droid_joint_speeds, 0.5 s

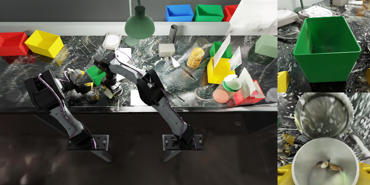R joints 50 142 130 -78 -13 91, 279 144 54, -17 14 -98, -65 -76 0, 58. L joints 32 107 47 -6 71 66, 356 290 71, 61 -73 -29, -77 -64 -1, 94. Camera -181 -16 890, 48 0 -88, 0 -100 0

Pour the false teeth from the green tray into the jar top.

[0.00, 0.00, 0.01, 0.00, 0.00, 0.00, 0.82, 0.00, 0.00, 0.00, 0.00, 0.00, 0.00, 0.00]
